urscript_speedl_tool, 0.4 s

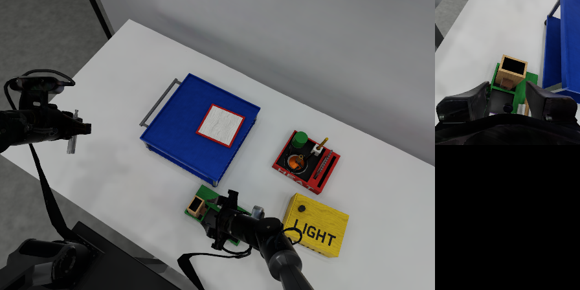R -20 752 126, -59 73 34, 30 -20 93, 52. L -307 535 283, 10 86 51, -99 3 14, 7. Camera 835, 0 92 39, 100 0 0

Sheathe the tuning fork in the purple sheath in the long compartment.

speedl(in_tool([-0.020, -0.010, -0.004, 0.08, -0.07, -0.64]), a=5) # right
rq_move(123) # right
speedl(in_tool([0.000, 0.000, 0.000, 0.00, 0.00, 0.00]), a=5) # left
rq_move(255) # left
